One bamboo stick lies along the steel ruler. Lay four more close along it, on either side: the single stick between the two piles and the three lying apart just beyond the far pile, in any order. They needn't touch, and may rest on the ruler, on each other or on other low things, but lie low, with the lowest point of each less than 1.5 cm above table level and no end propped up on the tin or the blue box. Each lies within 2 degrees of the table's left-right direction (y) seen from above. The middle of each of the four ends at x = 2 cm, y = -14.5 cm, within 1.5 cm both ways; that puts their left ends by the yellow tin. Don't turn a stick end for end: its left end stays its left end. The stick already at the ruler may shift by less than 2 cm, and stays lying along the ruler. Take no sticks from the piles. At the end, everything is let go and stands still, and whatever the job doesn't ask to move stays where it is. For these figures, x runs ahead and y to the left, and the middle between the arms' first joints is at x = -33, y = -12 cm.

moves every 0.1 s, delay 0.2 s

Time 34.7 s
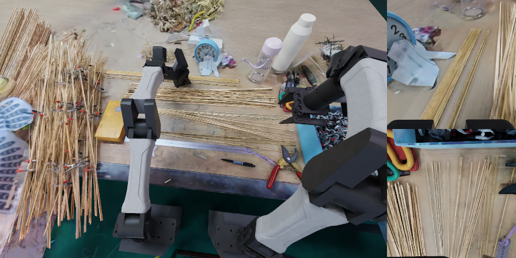C563 R574615329502598519493519402073 L490645394580548536534514407002

L498511495511511508500
L498508496514513509500
L498506496515514509505
L498504496516514510500
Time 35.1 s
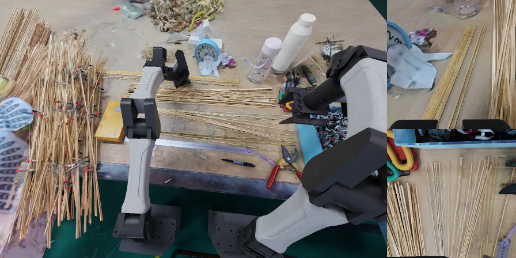C563 R574615329502598519493519402073 L490645393581548534524525406002

L498502497517514510500
L498501497517515509500
L498496497516514509500
L498491499516513508500
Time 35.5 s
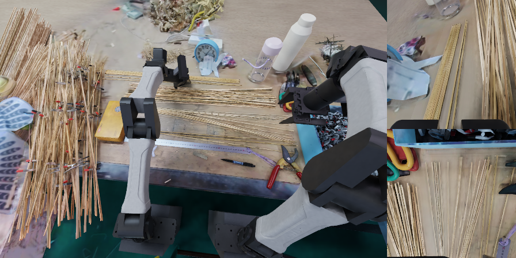C563 R574615329502598519493519402073 L490645393582548530507542410001

L499477504516509505500
L500463508515505502500
L500454507513502501505
L500444508513501500500
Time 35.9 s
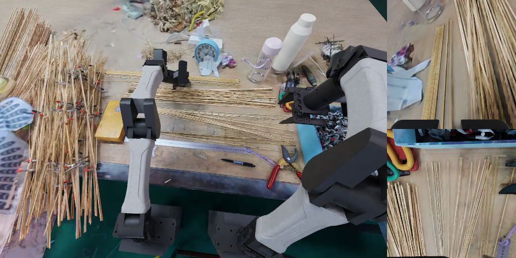C563 R574615329502598519493519402073 L490645391582551526495551414000

L500444508512501500500
L500445509512501500500
L501444509512501500500
L501445510513500499500
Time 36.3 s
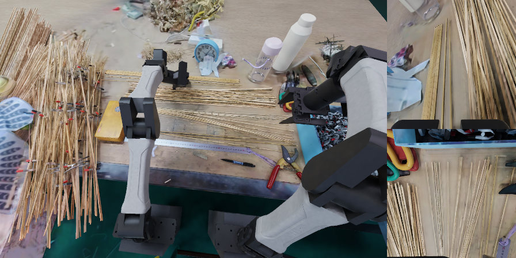C563 R574615329502598519493519402073 L490645390581552526494551414000

L501445511513500499500
L501446510512500499500
L502447508511501498500
L503453507509501498500
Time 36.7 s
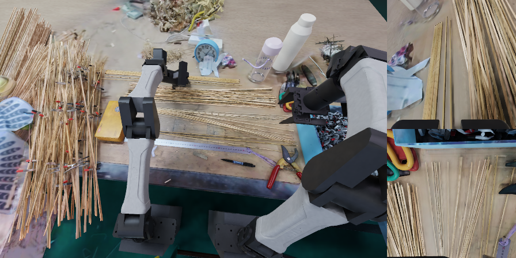C563 R574615329502598519493519402073 L489642391580553528494554416000

L503463505508501498500
L503477503505501498500
L502492500
L502507497497501498500
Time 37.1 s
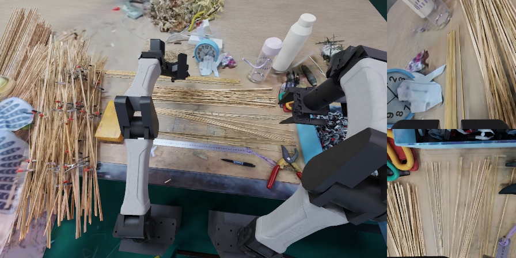C563 R574615329502598519493519402073 L489630394580550533494561421000

L502512497497501499500
L501511499
L501511500
L500511500
